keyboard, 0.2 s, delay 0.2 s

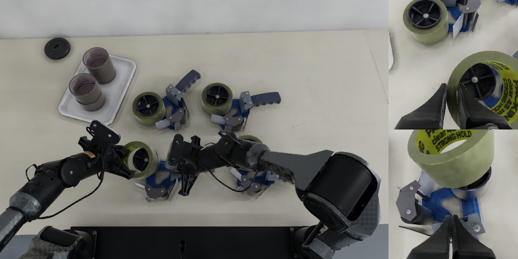R -66 769 195, -65 76 0, 19 16 97, 2. L -204 727 235, 32 82 48, 83 1 -56, 13. Camera 850, -1 93 38, 100 1 0

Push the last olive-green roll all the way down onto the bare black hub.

R> a1 L> d2 f10 w5 i1 x13
